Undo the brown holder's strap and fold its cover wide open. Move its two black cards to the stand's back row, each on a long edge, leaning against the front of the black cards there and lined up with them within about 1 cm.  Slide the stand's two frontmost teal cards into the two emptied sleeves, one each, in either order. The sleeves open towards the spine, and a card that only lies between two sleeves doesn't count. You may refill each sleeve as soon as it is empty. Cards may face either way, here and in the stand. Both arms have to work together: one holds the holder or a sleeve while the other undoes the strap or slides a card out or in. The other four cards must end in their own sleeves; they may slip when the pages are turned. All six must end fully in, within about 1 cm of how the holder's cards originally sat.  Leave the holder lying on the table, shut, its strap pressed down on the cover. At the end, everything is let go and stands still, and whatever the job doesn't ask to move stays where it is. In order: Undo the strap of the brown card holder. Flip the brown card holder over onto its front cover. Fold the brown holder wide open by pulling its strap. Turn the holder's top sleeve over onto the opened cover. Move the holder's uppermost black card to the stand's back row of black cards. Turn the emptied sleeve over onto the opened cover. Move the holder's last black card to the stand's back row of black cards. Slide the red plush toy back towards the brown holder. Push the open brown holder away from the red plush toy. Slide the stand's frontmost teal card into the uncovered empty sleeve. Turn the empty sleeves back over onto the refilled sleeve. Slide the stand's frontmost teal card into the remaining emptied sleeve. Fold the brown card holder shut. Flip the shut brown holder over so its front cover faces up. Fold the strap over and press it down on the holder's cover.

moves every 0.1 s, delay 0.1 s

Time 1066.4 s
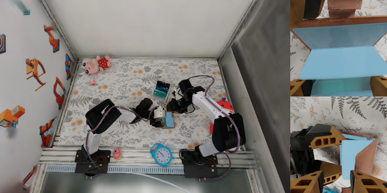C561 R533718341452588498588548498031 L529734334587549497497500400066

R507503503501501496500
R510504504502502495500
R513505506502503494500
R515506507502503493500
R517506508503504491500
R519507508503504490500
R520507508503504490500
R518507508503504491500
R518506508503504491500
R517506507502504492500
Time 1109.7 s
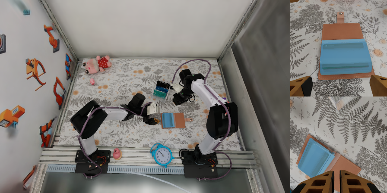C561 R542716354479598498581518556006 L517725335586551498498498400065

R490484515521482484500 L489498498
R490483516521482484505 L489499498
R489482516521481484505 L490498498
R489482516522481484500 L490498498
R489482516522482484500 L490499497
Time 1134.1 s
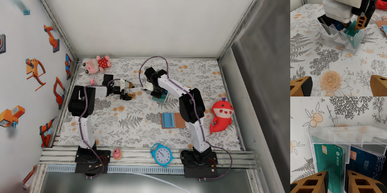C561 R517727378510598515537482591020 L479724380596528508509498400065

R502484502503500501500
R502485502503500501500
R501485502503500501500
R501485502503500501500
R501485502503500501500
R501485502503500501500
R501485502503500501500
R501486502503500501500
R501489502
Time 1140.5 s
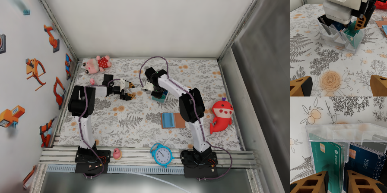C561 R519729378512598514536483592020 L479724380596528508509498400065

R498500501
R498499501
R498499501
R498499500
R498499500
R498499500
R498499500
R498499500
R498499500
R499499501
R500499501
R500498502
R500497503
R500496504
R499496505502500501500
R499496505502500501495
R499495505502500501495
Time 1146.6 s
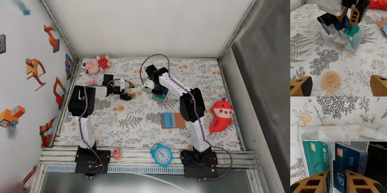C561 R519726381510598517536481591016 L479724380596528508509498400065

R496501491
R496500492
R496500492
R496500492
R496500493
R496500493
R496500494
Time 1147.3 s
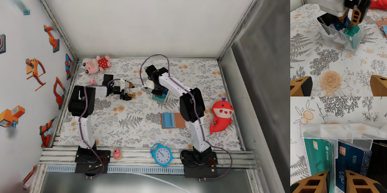C561 R518726380511598516536481591016 L479724380596528508509498400065

R497500495
R498500496
R497500496
R497500496
R497500496
R497500496
R497500496
R498500496
R499500497
R499501497
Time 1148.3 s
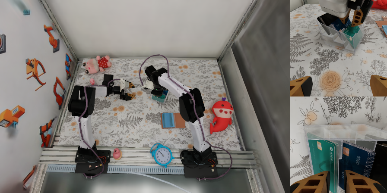C561 R518726379511598515536482591016 L479724380596528508508498400065

R499500497
R499500497
R499500497
R499500497
R499500497
R499500498
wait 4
R500502500
R499504500499500500500
R499505499
R499506499
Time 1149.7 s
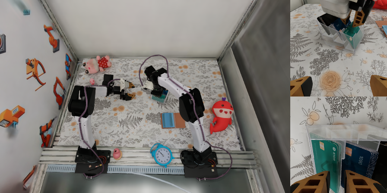C561 R518726379511598514536482591016 L479724380596528508508498400066

R499505499499500499500
R499505499
R499505499
R500503500
hold
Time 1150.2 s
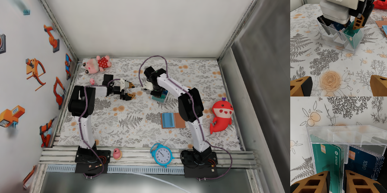C561 R517728378512598514536483592016 L479724380596528508508498400065

hold
R500501500
hold
R499501500
R499502499
R499502499
hold
R499502500
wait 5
R499500499
R499498499
R499498498
R498497498
R498497497
R498497496
R499496495499500500500
R499496495
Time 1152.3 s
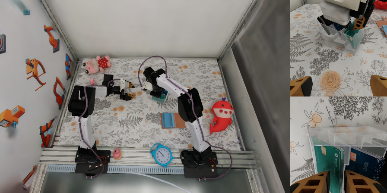C561 R516728378512598514536482592016 L479724380596528508508498400066

R500496495
R500496496
R501496497
R501496498
R501496498
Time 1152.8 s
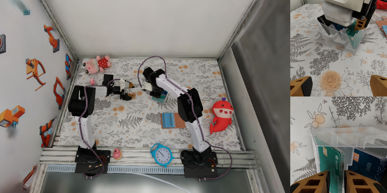C561 R516728377513598514536483592016 L479724380596528508508498400066

R501496498
R501496498
R501496498
R501496498
R500496499
R500496500
R500496500
R499496500
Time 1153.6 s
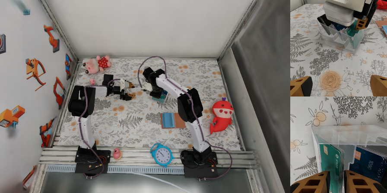C561 R516728377513598513536483592016 L479724380596528508508498400066

R499496500
R499497500
R499497500
R499497500
R499497500
R499497500500500500500
R499497499
R499496498
R499498497
R499497497499500499500
R499497496
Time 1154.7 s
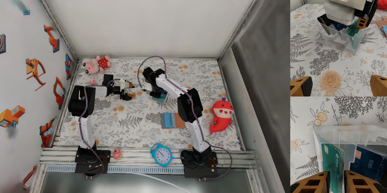C561 R516727376514598512536483592016 L479724380596528508508498400066

R499497497
R500499498
hold
hold
hold
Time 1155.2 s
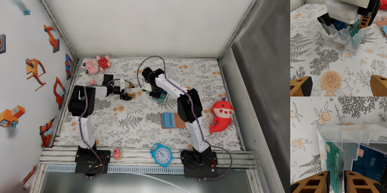C561 R516726375514598512536484592016 L479724380596528508508498400066

hold
R500500499
R499501498
R499501497499500499500
R499502496
R500502496
R500504496498500499500
R501505497
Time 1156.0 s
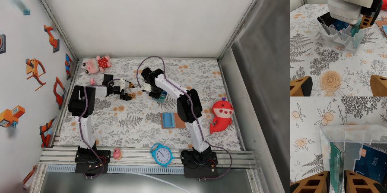C561 R515726374514598511536484592016 L479724380596528508508498400066

R501505497
R501505498
R501505498
R501505498
R501505498
R501505498
R501505498
R501505498
R501505498
R501504498
R501504498
R501504498
R501504498
R501504498
R501504499
R500504499
R500505499
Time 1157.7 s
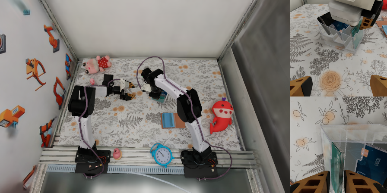C561 R515727374515598510536485592016 L479724380596528508508498400066

R500504499
R500503499
R500503499
R500503499
R500502499
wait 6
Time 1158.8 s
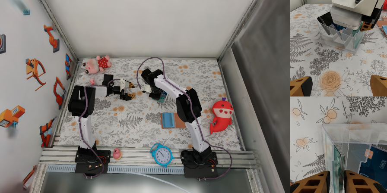C561 R516728373516598509536486592016 L479724380596528508508498400066

R498500501
R498499502
R498499502
R498499502
R499498503
R499496504
R499496505
R500495506502501501500
R500495506
R500495505
R499496505
R499496505
R499496505
R499496505
R499496505
R500495505
R499496505
R499496505
R499496505
R500496505
R500496505
R500497504
R499498503
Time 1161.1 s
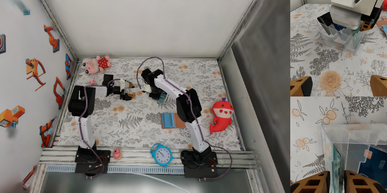C561 R515728374515598510536485592016 L479724380596528508508498400066

R500498502
R500498502
R500498503
R500498503
R500498503
R500498502
R500498502
R500498502
R500498502
R501499502500500500495
R502499502500501500495
R501499502500501500495
hold
R501499501
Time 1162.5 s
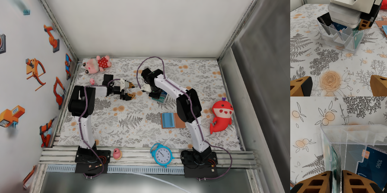C561 R515727374515598510536485592009 L479724380596528508508498400066

R501500501500500500500
R501500501500500500495
R502500501500500500495
R502500501500500500495
R502500501500500500495
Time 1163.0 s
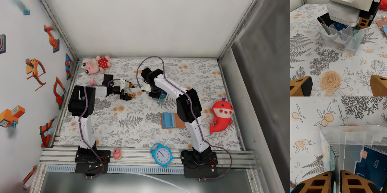C561 R515727375515598511536485592007 L479724380596528508508498400066

R502500501500500500495
R502500501500500500507
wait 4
R501499502
R500498503501501501500
R499497503
R498497503
R498497503
R498497502
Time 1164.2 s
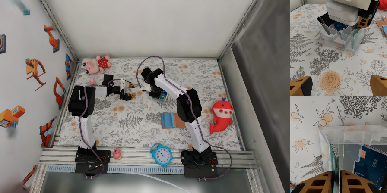C561 R515726375514598511537484592006 L479724380596528508508498400066

R498498502
R498498502
R498498502
R498498501
R498499501501500500507
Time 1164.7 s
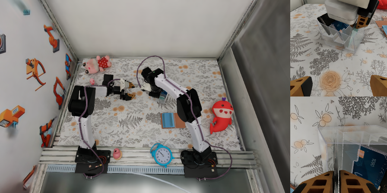C561 R515726375514598512537484592004 L479724380596528508508498400066

hold
hold
R499500500500500500514
R499500500500500500505
hold
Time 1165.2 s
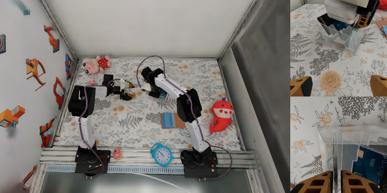C561 R515726375514598512537484592013 L479724380596528508508498400066

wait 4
R501500501
R502500501
R503501501
R504501502500501500500
R504501502
R504501502
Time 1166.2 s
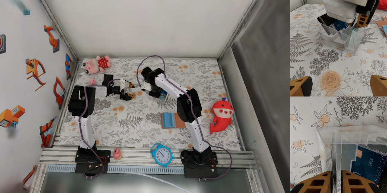C561 R515726376514598512537484591008 L479724380596528508508498400066

R503501501
R502501501
R502501500
hold
hold
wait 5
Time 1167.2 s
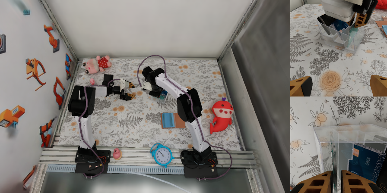C561 R516726377514598512538483591008 L479724380596528508508498400066

R501501498
R501501498
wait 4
R501499500
hold
R501498501
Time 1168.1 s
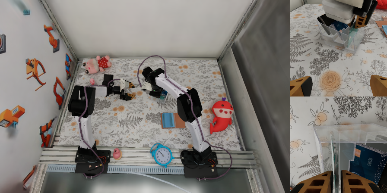C561 R516726376514598512538484591008 L479724380596528508508498400066

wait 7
R499499499
R498499499
R497498498
R496498497
R496498498
R496498498
R497498498
R497498498
R497499498
R497498498
R497498498
R496498498
R496498498
R496498498
R497498498
R497498498
R498498499
R498498499
R498499499
R498498499
R498498499
R498499499
R498498499
R498498499
R498498499
R497498498
R496498497
R495499497500499500500
R494498496
R494498497
R495498497
R495498497
R495498497
R495498497
R495498497
R495498497
R497499498
hold
hold
hold
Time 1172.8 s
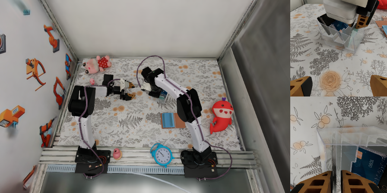C561 R515726376514598512537484592008 L479724380596528508508498400066

hold
R503500500500501500511
R504500501500502500511
R505500502500502500508
R506500503
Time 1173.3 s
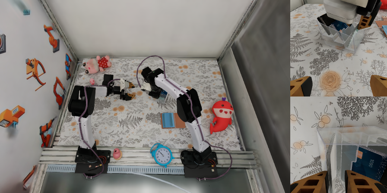C561 R515726376514598512537484592019 L479724380596528508508498400066

R507500504
R508500504500502500500
R507500503
R507500503
R507500503
R507500503
R507500503
R506500503
R504500502
R504500501
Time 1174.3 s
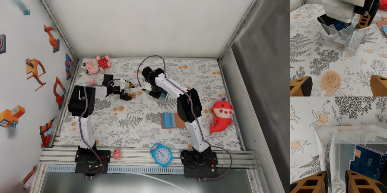C561 R516726376514598512538484591019 L479724380596528508508498400066

R504500502
R504500501
R504500501
R504500501
R504500501
R504500501
R504500501
R503500501
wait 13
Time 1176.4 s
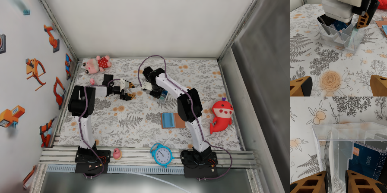C561 R517726376514598511538484591019 L479724380596528508508498400066

hold
hold
hold
hold
hold
hold
R500499500500500500496
R500499500
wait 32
R500501500500500500495
R500501500500500500495
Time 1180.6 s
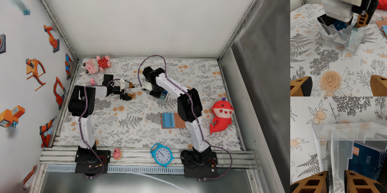C561 R517726376514598511538484591015 L479724380596528508508498400066

hold
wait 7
R499500498500499502500
R498500497501499504500
R498500495502498506500
R498498495502497508500
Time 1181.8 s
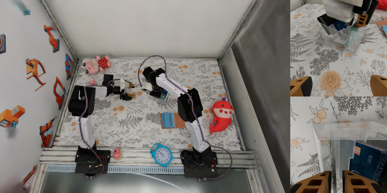C561 R517727375513598511538485591012 L479724380596528508508498400066

R496496497502498507500
R495496499502498506500
R495498498501499504500
R496500496499499503500
R498499496
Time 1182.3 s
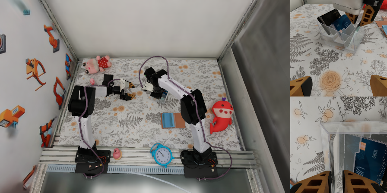C561 R516725374508599512538485591012 L479724380596528508508498400066

R499497496
R500495495499499502500
R501494495
R502496495
R502498495
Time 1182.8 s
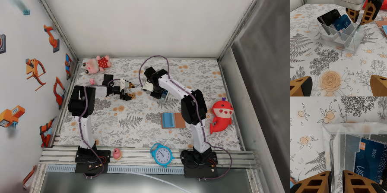C561 R516723373506599513538486591012 L479724380596528508508498400066

R502500495
R502500495497499500500
R502500495
R502500495
R502500496
R502500497
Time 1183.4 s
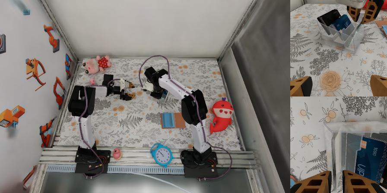C561 R516723373506599512538486591012 L479724380596528508508498400066

R502500497
R502500497
R502500497
R502500497
R502500497
R502500498
R501500498
hold
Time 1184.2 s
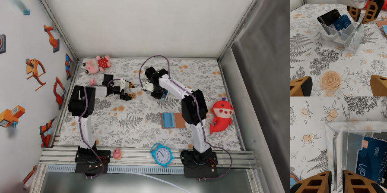C561 R516723372506599511538488592012 L479724380596528508508498400066

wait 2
R498500499
R496500499
R495500498500499500500
R493500497
R493500497500498500500
R493500498
R493500498
R493500498
R493500499
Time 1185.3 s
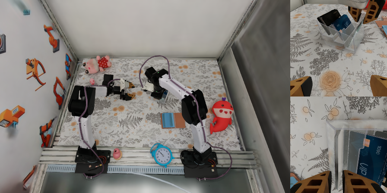C561 R516723372506599510538489592012 L479724380596528508508498400066

R493500499
R493499499
R493500499
R493500499
R493500499
R493500499
R492500499
R492499499
R493499499
R493500499
R492500499
R491500498
R491500498
R491500498
R491500498
R491499499
R493500499
R495499501
R497500502
R497500502
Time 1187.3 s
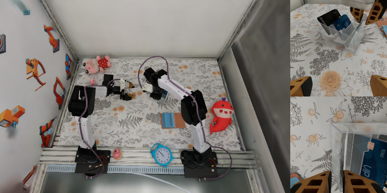C561 R515723371506599510536488593012 L479724380596528508508498400066

R497500502
R498500502
R497500502
R498500502
R498500502
R498500502
R498500502
R498500502
R499501501
R500503500499500499500
R501505499
R501506499
R501508499
R501509499
R501509499
R501509499
R501509499
R501509499
R501509499
R501509499
R501508499
R501508499
R500507499
R500507499
R500507499
R500507499
R500507500
R500507500
R500506500
R500506500
R500506500
R500506500
R500506500
R500506500
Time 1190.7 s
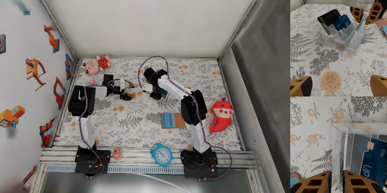C561 R515723371506599510536488593012 L479724380596528508508498400066

R500506500
R500505500
R500505500
R500505500
R500505500
R500504500
R500504500
R500504500
R500504500
R500504500
R500504500
R500504500
R500504500
R500503500
R500503500
R500504500498500499500
R500505500
R500506499
R500504499
